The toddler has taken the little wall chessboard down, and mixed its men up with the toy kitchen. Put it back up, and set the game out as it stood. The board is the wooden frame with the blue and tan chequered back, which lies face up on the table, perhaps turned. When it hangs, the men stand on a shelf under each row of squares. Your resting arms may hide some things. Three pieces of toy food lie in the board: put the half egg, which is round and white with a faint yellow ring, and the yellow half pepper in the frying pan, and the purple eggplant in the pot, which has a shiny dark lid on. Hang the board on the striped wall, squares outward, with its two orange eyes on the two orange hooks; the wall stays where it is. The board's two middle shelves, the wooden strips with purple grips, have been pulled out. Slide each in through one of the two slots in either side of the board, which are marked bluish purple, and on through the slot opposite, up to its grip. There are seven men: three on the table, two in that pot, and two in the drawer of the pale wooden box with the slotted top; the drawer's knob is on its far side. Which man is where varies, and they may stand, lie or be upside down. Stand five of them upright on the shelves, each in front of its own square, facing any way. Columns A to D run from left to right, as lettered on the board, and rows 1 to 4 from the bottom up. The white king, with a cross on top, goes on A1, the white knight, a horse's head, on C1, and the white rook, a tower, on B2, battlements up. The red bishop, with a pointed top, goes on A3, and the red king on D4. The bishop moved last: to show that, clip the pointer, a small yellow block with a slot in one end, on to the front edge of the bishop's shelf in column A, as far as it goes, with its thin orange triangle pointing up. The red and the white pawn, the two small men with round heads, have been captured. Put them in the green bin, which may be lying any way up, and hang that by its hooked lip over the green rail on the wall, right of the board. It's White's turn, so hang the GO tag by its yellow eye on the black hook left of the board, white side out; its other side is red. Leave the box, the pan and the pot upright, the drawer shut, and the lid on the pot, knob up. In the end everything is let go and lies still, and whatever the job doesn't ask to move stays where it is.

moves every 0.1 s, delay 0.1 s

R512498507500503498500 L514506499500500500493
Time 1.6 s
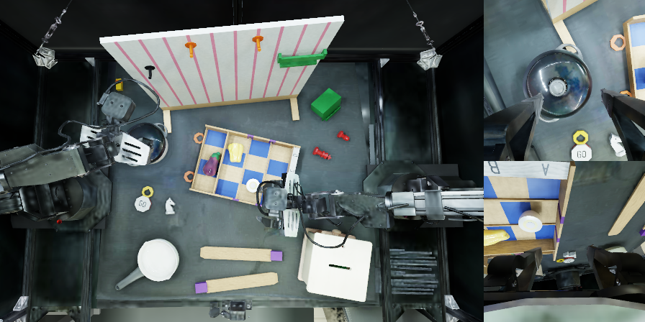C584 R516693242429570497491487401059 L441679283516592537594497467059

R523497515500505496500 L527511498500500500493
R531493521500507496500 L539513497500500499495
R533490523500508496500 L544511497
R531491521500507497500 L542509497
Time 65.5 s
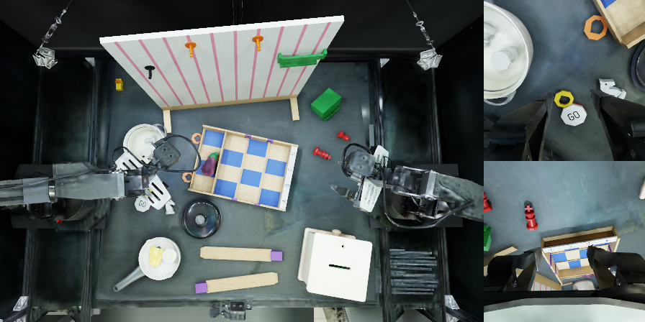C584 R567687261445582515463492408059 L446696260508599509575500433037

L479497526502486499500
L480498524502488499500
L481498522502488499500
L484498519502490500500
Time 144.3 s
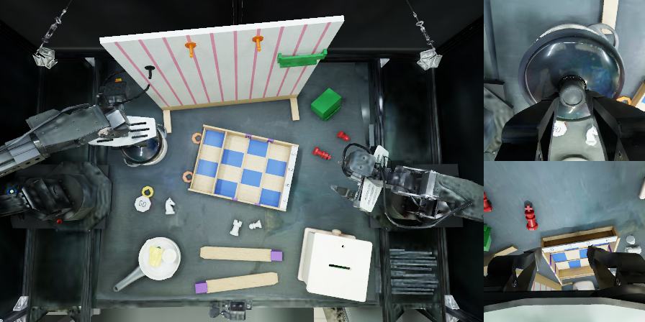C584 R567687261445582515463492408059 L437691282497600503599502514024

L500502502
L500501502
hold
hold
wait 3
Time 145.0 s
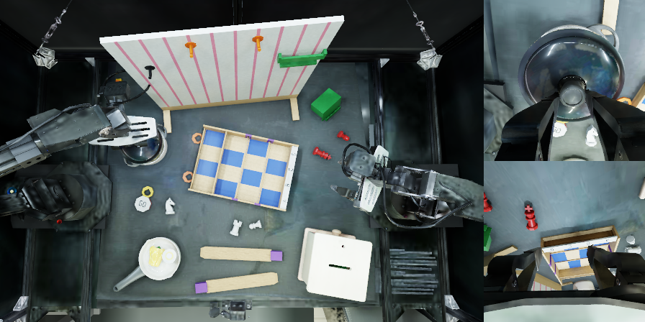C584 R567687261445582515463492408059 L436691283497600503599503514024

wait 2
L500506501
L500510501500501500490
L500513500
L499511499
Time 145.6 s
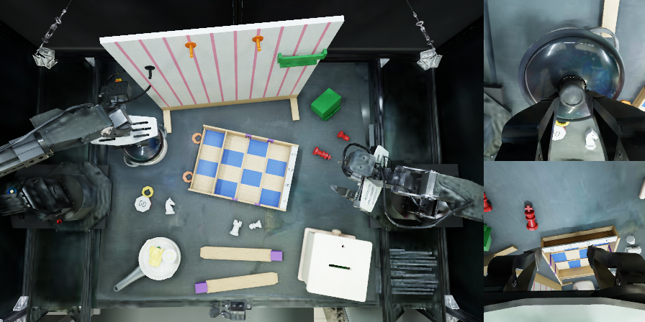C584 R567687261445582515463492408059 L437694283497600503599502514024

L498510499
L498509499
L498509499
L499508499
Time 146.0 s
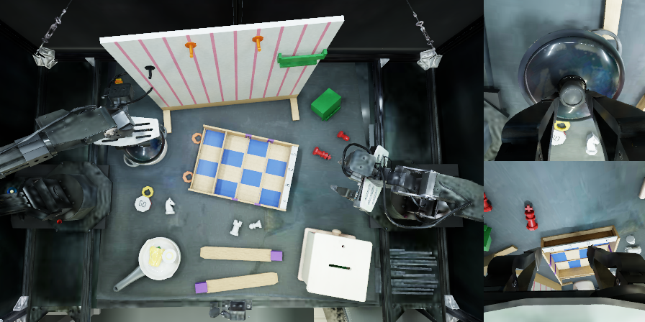C584 R567687261445582515463492408059 L437697283497600503599502514024

L498509499
L499507499
L498505499
L498503499
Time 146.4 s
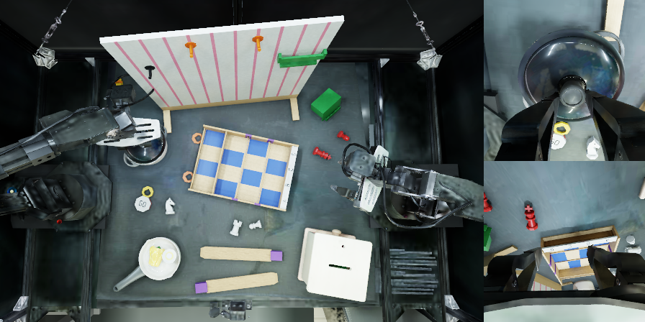C584 R567687261445582515463492408059 L437699284497600503599502513024

L498502499
L498502498
L498502498
L499501498
L498502499
L498501498
L498501498
L498501498
L498502498
L498501499
L498501498
L498501498
L498501498
L498501498500501501523
L499501498500501501523
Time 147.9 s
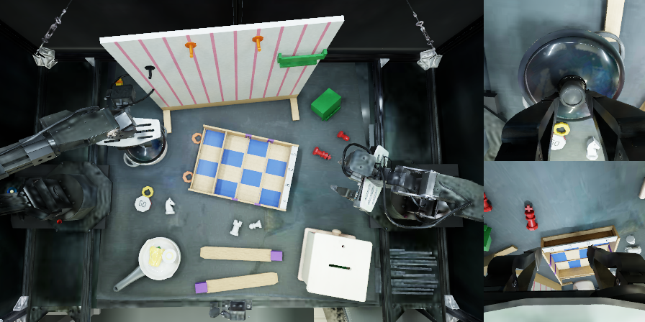C584 R567687261445582515463492408059 L437699284497600503599502513027

L498501498500501501519
hold
hold
hold
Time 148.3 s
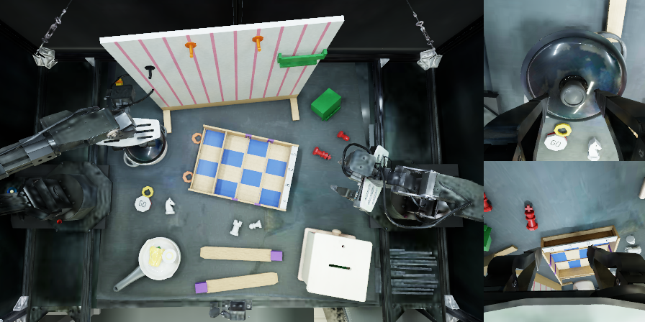C584 R567687261445582515463492408059 L436699283496600503599503513046

L500501498
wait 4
L501488499
L501474500
L499466497
L496465494
L509480486500503498485
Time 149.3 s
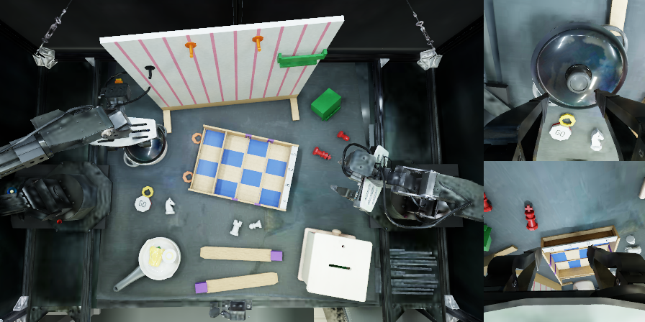C584 R567687261445582515463492408059 L434691282495600502599505512046

L523494479500506498485
L528502479500506498491
L534504484500507498500
L540505490499507497500
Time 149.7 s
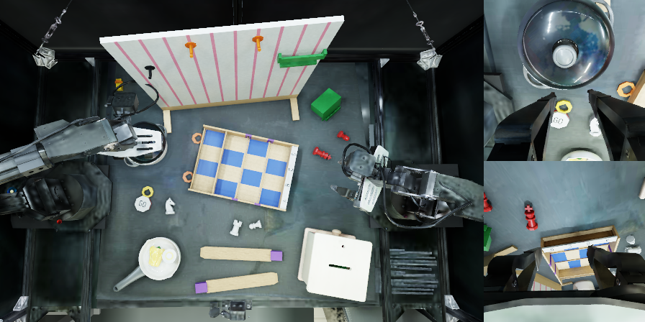C584 R567687261445582515463492408059 L441691275496600503600504504031

L542505493499508497500
L544504494499507497500
L545504495500507497500
L543504495500507497500
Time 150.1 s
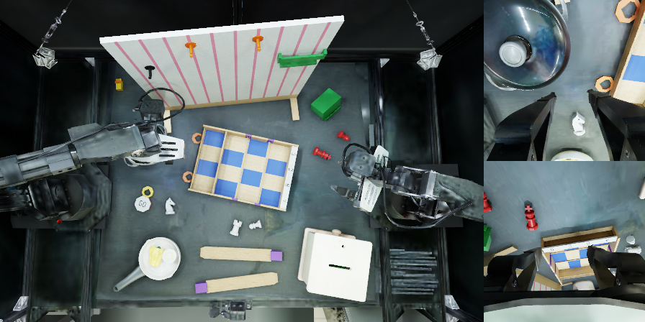C584 R567687261445582515463492408059 L455695273497600502600504495031

L544504496500507497500
L545504497500506497500
L543503497500505497500
L543502497500505497500
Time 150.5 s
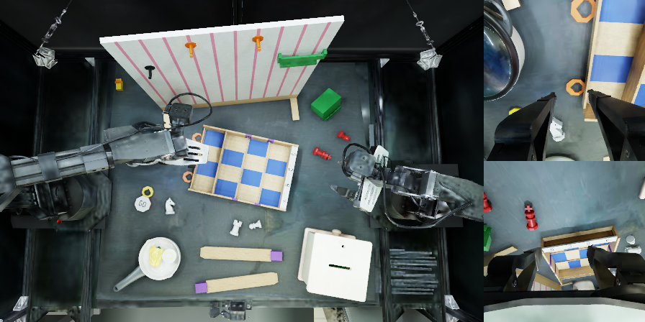C584 R567687261445582515463492408059 L468698272497600502599503488031

L540500498500505497500
L536499499500504497500
L530498499499503498500
L521496500
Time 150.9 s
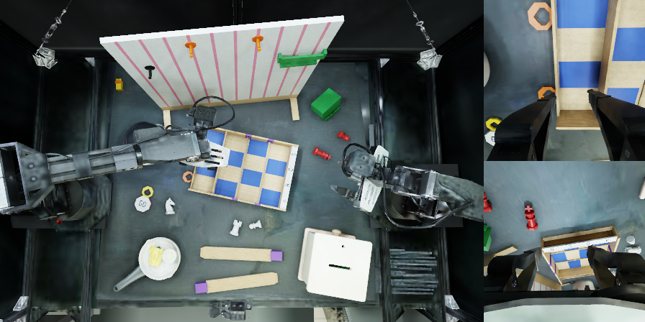C584 R567687261445582515463492408059 L479701271498600501598502482031

L518495500
L517494500500501497500
L517494500500501497500
L515494499500502497500
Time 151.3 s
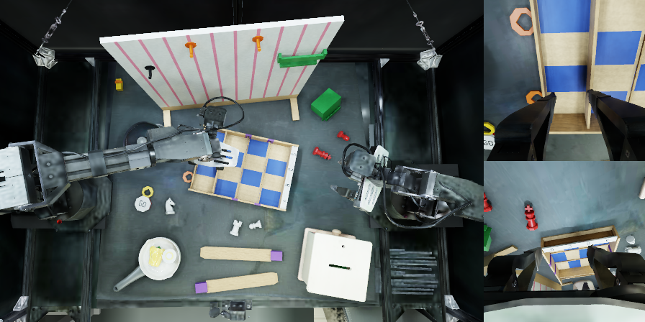C584 R567687261445582515463492408059 L484701271498600501598502481031

L514493499500501497500
L513493500
L513493500500501497500
L512492500
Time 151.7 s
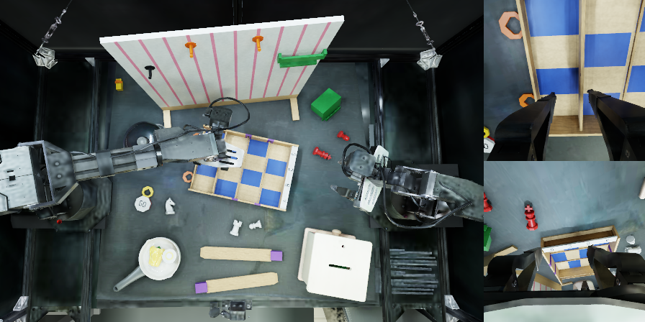C584 R567687261445582515463492408059 L486702271498600501598502480031

L511492500
L508492499
L506492499
L506492500
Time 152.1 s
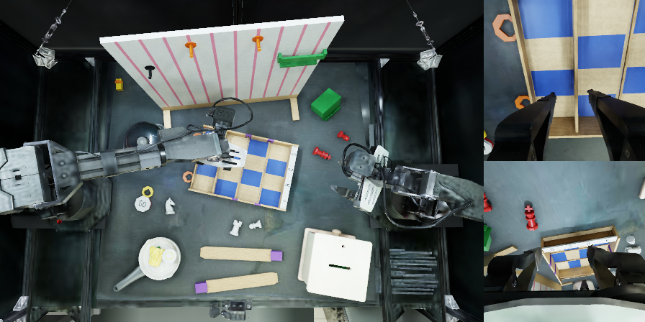C584 R567687261445582515463492408059 L488702271498600501598502479031

L505491500
L506491500
L506491500
L505491500
L505492500
L506491501
L505492500
L505492500
L505492500
L505492501
L505492500
L505492501
L505492500
L505492500
L504493500
L504493501
L504493500
L504493500
L504493500
L504493500
L504493500
L504493500
L504493500
L504493500
L503495500
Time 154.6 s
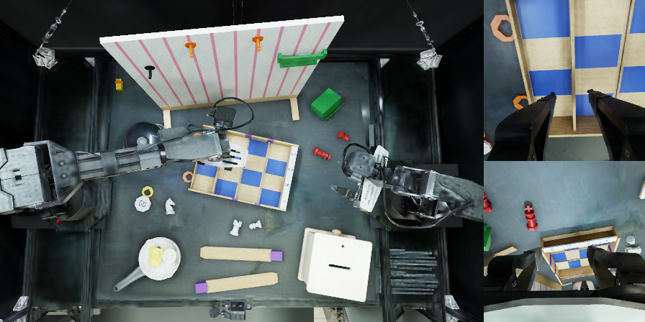C584 R567687261445582515463492408059 L489701271499600501598501479031

L502495500
L501496500
L501496500
L500497500
L501496501
L501496500
L501496500
L500497500
L500496500
L500496500
L500497500
L500497500
L500504499
L501514499
L499521498
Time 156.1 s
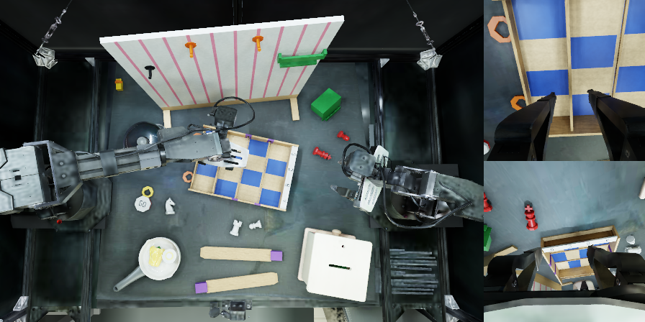C584 R567687261445582515463492408059 L490701272502600501598498479031

L497526498
L496521499
L496519499
L496518499
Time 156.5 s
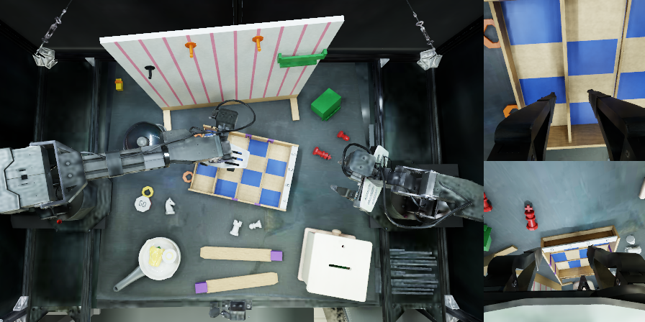C584 R567687261445582515463492408059 L490707271503600501598498479031

L496519499
L495515499
L495514499
L495513499
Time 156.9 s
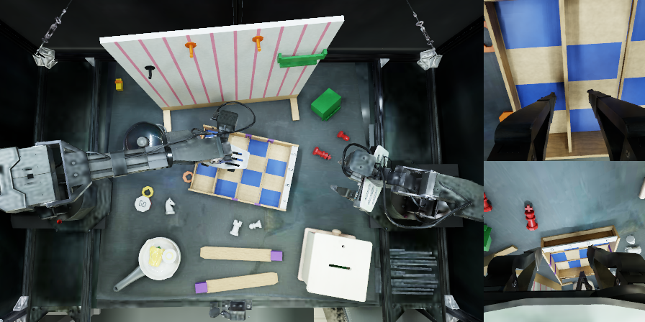C584 R567687261445582515463492408059 L491710271503600501598498479031

L495514499
L495514499
L495514499
L495513499
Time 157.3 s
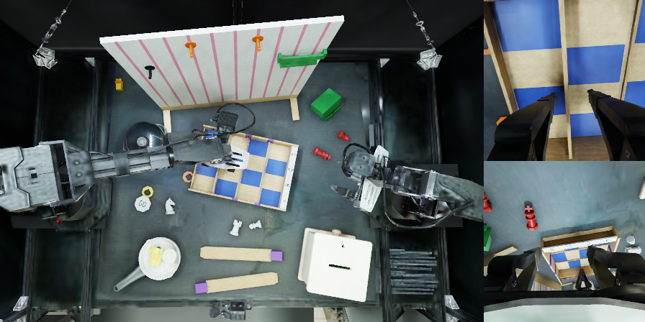C584 R567687261445582515463492408059 L491713271503600501598498479031

L494510499
L494508499
L495507499
L495507499
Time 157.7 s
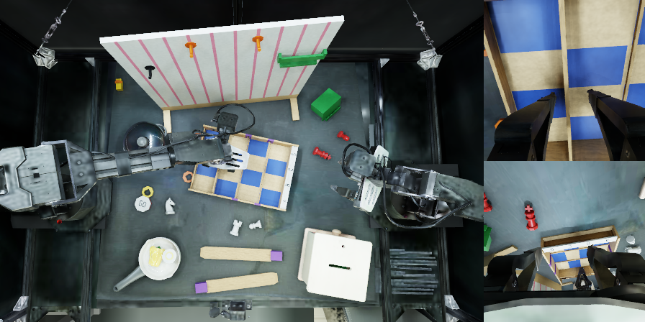C584 R567687261445582515463492408059 L491714271503600501598498479031

L495506499
L494506499
L495507499
L495506500
L495506499
L495506499
L495507499
L495506499
L494506499
L496504500
L498503500
L498503500
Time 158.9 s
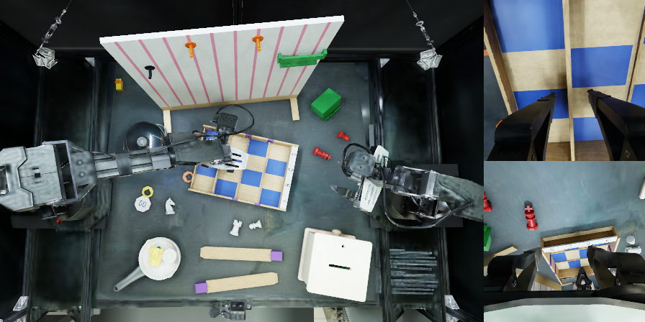C584 R567687261445582515463492408059 L490715271501600501598499479031

L498503500
L498502500
L498502500
L499501500
L499501500
hold
L499501500
hold
L499501500
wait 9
L500500500500501500469
L500500500500501500469
L500501500500501500483
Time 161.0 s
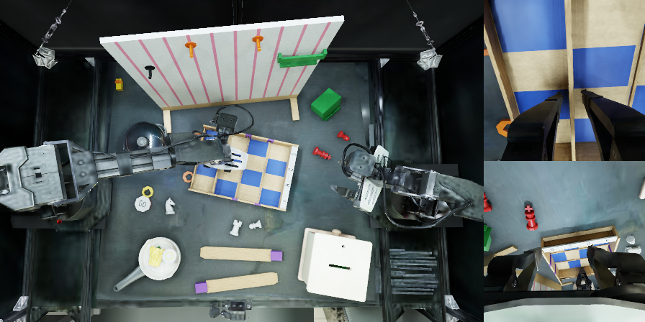C584 R567687261445582515463492408059 L489715271501600501598499479003

hold
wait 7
L499486500
L499472500
L500457500
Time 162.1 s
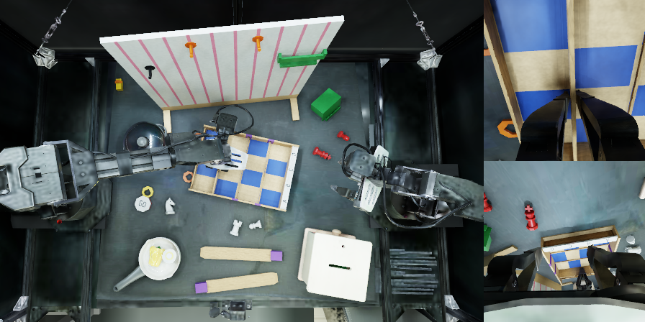C584 R567687261445582515463492408059 L488714271499600500598501478004

L504448501501500499497
L508444501507504502497
L508445500512508506497
L508449500515510508497
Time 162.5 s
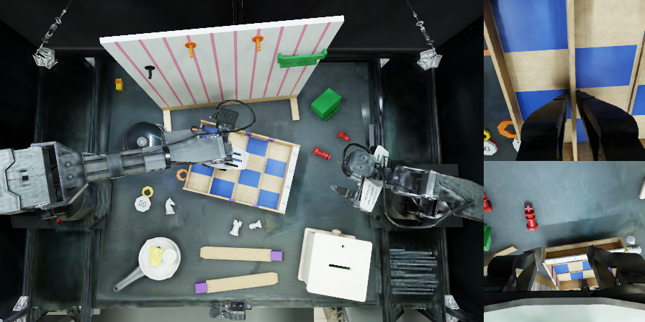C584 R567687261445582515463492408059 L488699271492599506596509473004

L508453501515510509497
L507459505515510510497
L505461507516510511497
L505462508516510510497
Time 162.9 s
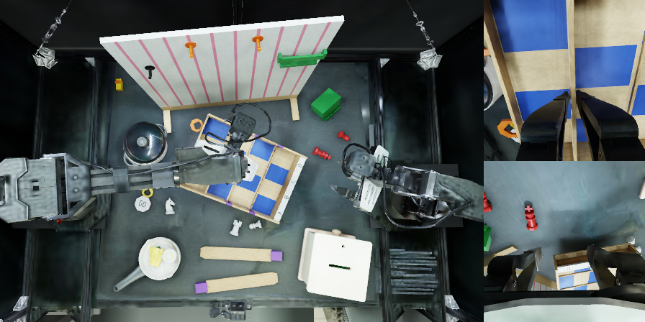C584 R567687261445582515463492408059 L490686271480595525588528463004

L506463508516510510497
L506464509516509510497
L506464510517509510497
L505465512517509510497
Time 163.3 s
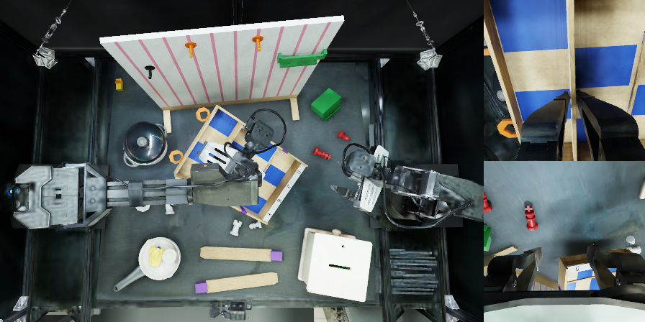C584 R567687261445582515463492408059 L491676274471585545576548457004

L505466512517509510497
L504466513517509509497
L504467515517509509497
L504468516517509509497
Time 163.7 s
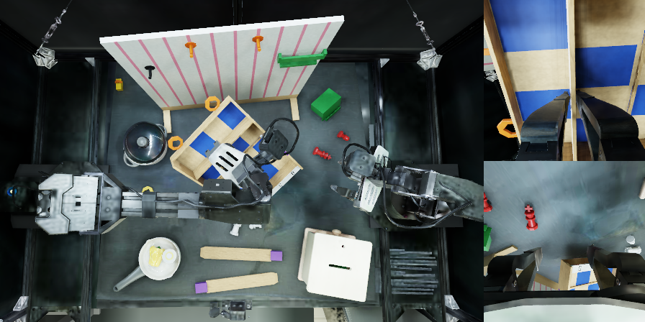C584 R567687261445582515463492408059 L492667278467570563560567457004

L504469517517509509497
L504469517517509508497
L504469517517509508497
L504471518517510508497
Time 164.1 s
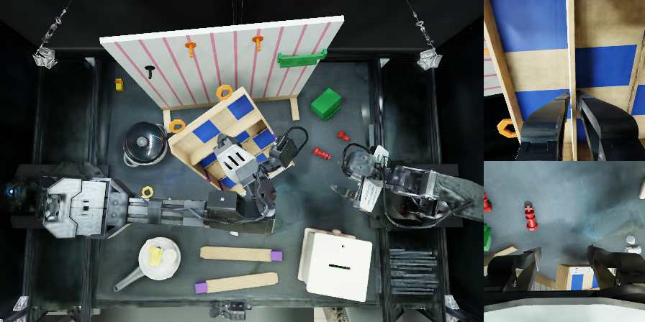C584 R567687261445582515463492408059 L494659283468553578543582462004

L503474520517510509497
L503475521517510509497
L502472522518510508497
L501469523518511508497
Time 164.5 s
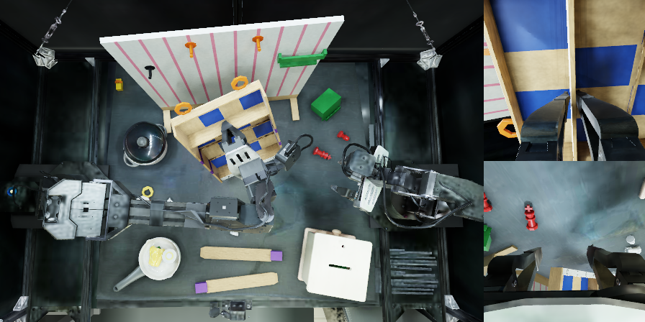C584 R567687261445582515463492408059 L496655290473533591523594473004

L501469524517511508497
L500471523515509506497
L499474522513507504497
L496476520510504502497
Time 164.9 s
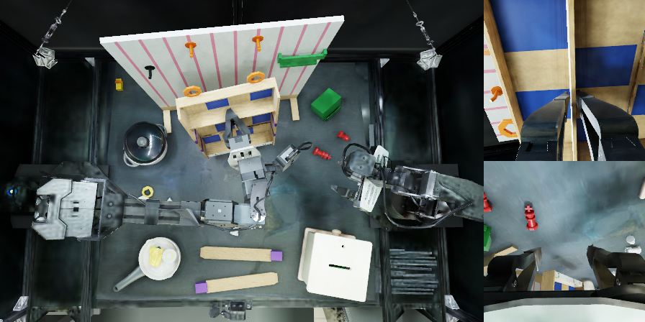C584 R567687261445582515463492408059 L498651295483515598507599486004

L496478517509503500497
L495481512506502498497
L495482511505501498497
L495481511505501498497
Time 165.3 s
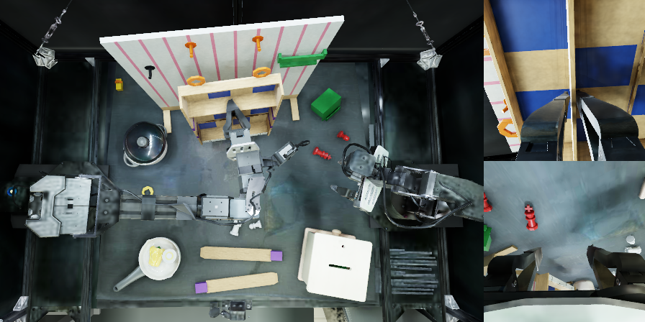C584 R567687261445582515463492408059 L499649299488508599501600492004

L495481513506501498497
L495481513506502498497
L495481513506501498497
L494482510504500497497
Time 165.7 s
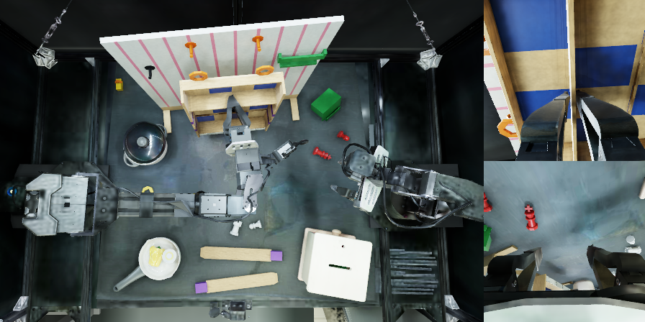C584 R567687261445582515463492408059 L499648301491503600497600496004

L494482508503499496497
L494483506502499496497
L494483505502499495497
L494484505502499495497
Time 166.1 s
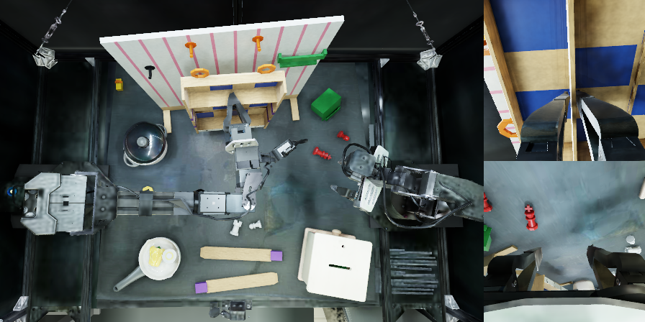C584 R567687261445582515463492408059 L499648302492503600496600497004

L493484505502498495497
L493484505502498495497
L493484505502498495497
L493484505502498495497
L494484505502499495497
L494484505502499495497
L494484505502499495497
L494484505502498495497
L494483505502498495497
L494483505502498494497
L494483505502498495497
L494483505502498495497
L494484505502499495497
L494483505502499494497
L495483505502499494497
L495483505502498494497
L494484505502498494497
L494483505502498494497
L494483505502498494497
L494484505502498495497
L494484505502499494497
L495483505502499494497
L495484505502498494497
L494484505502498494497
L495484505502498494497
L495484505502499494497
L494483505502498494497
L495484505502498494497
L495484505502498494497
L495483505502499494497
L495483505502499494497
L493480510503498493497
L491477514504497492497
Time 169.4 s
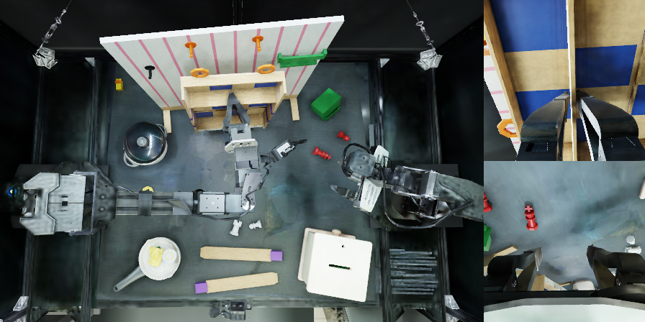C584 R567687261445582515463492408059 L499648302492502600496600498004

L490475519504497492497
L490476520504497492497
L491478520503498492497
L492480519503498492497
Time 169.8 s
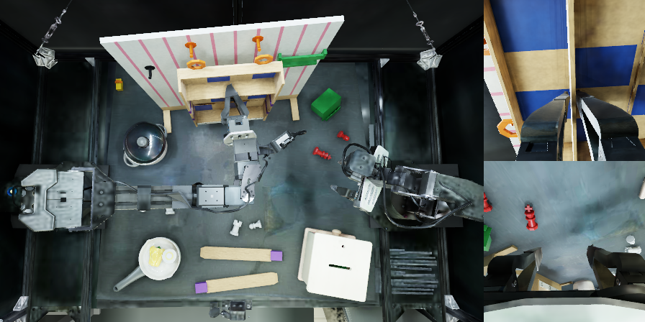C584 R567687261445582515463492408059 L498646307490500600498600500004

L492483518503499493497
L492484516502499494497
L491485515502498494497
L491487516502498494497
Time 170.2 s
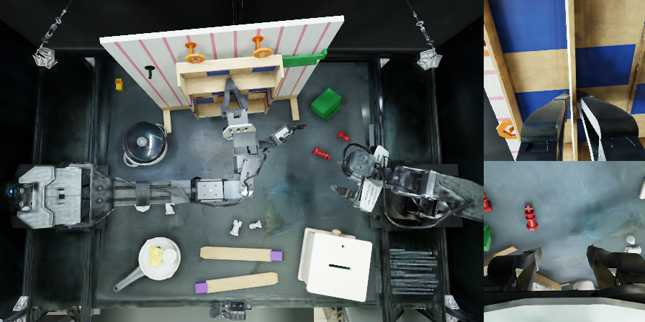C584 R567687261445582515463492408059 L498646309492500600499600500004

L490488517502497494497
L490490517501497495497
L490492516501497495497
L490494516501497495497
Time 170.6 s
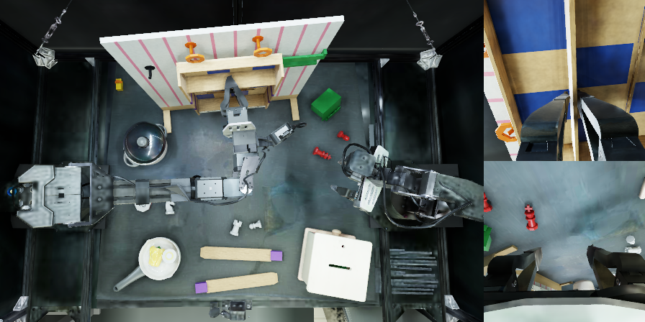C584 R567687261445582515463492408059 L498646310492499600500600501004

L490495516501497495497
L490495516501496495497
L490495516501496495497
L490495516501496496497
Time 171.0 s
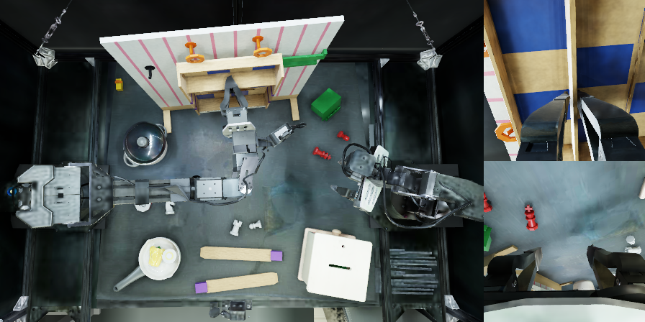C584 R567687261445582515463492408059 L498646310493499600500600501004

L490495516501496496497
L490494516501496496497
L490494516501496496497
L490495516501496496497
L490495516501496496497
L490495516501496496497
L490495516501496496497
L490495516501496496497
L490495516501496496497
L490495516501496496497
L490495516501496496497
L492495513498498497497
L493495512495499499497
L494495507495499499497
L494495503497499499497
L493493499499498498497
L495490494500498497497
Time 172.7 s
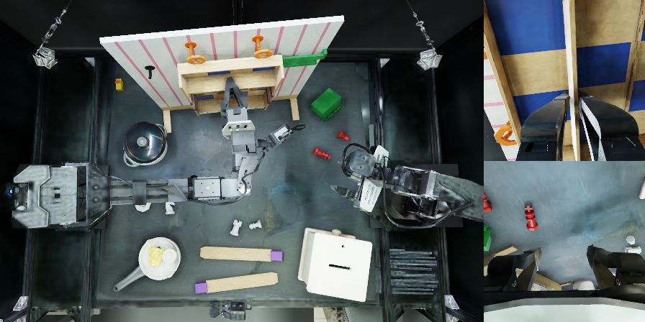C584 R567687261445582515463492408059 L498647310494504600497600496004

L496488495501498496497
L497488493501499496497
L498487492501499495497
L498486491501500495497
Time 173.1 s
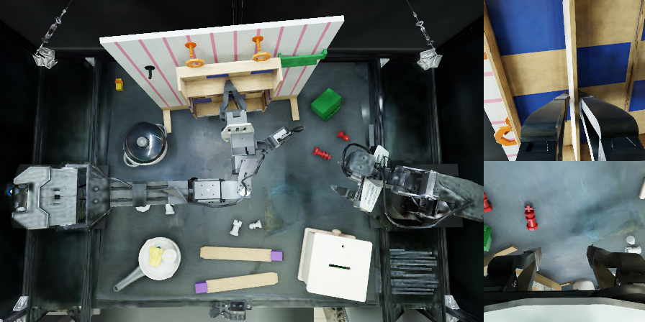C584 R567687261445582515463492408059 L497648308493505600497600495004

L498486494501499495497
L498487495501499495497
L498487495502499496497
L499485493502499495497
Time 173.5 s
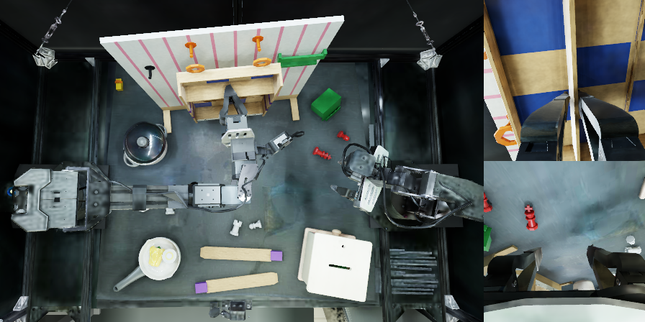C584 R567687261445582515463492408059 L497648305492505600497600495004

L499486493501500495497
L499487496501500495497
L498487499501499495497
L498486500502499495497
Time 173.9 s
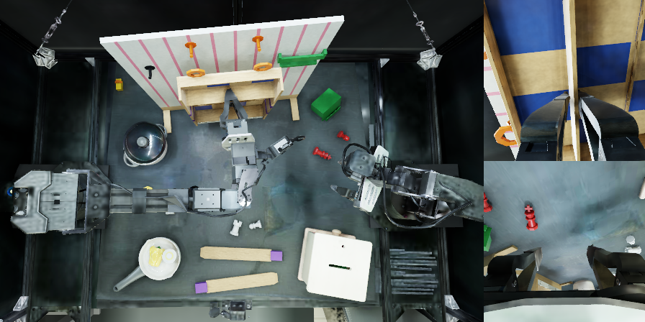C584 R567687261445582515463492408059 L498647303493505600497600495004

L497486501502499495497
L498487501502499495497
L498487501502499495497
L498487501502499496497
L498488501501499495497
L499487500502499495497
L498487501502499495497
L498487501502499495497
L498487501501499495497
L498487501501499495497
L498487501501499495497
L499488500502500496497
L499487501502500495497
L499488500502500496497
L498489501501499496497
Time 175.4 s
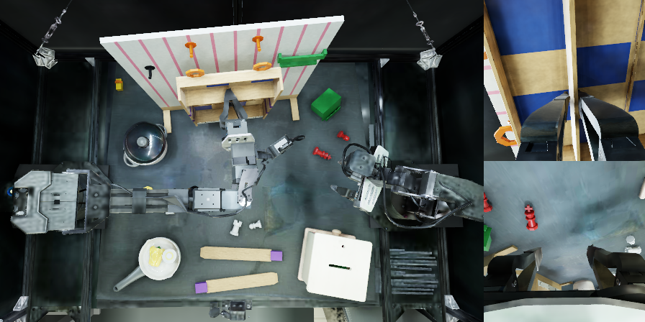C584 R567687261445582515463492408059 L498647303493505600497600495004

L498489501501499496497
L498488501501499496497
L499490500501500496497
L499490500501500496497
L498490501501500496497
L498490500501500496497
L498490501501500496497
L498490501501499496497
L498490501501499496497
L498490500501500496497
L498491501501500497497
L498491501501500497497
L498491501501499497497
L497491501501499497497
L497490501501499497497
L498491501501500497497
L498491501501500497497
L498491501501500496497
L498491501501499496497
L498491501501499497497
L498491501501499497497
L498490501501500496497
L498490501501500496497
L497488505500500496497
L496484510499500496497
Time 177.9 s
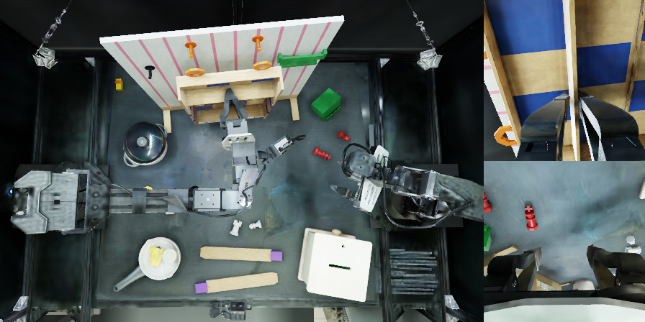C584 R567687261445582515463492408059 L498647303493505600498600495004

L495484514499500496497
L494484517499499495497
L493487518500499495497
L493487518500499496497
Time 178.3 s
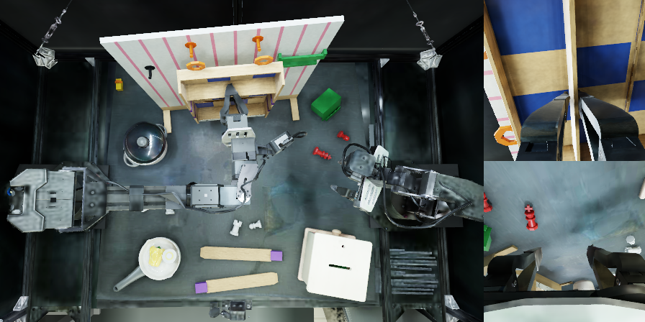C584 R567687261445582515463492408059 L498646307494507600498600493004

L494488516501499496497
L494491515501499497497
L494491512501499497497
L494493513501498497497
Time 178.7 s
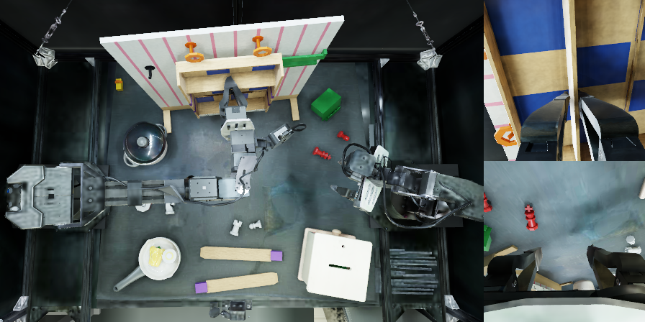C584 R567687261445582515463492408059 L498645309495508600499600492004

L493494514501498497497
L493496514501498497497
L493498514501498497497
L493501513501498497497
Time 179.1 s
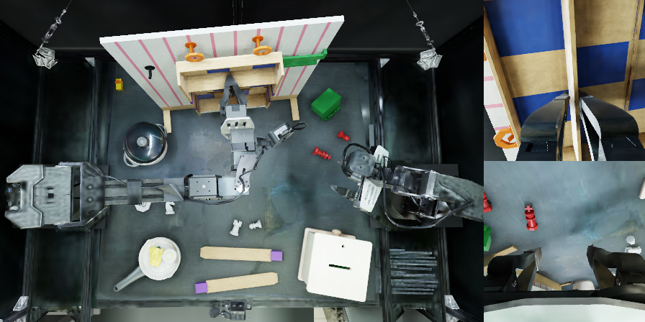C584 R567687261445582515463492408059 L498645310496507600499600493004

L493501513501498497497
L493502512500497497497
L493502512499497498497
L493502512499497498497
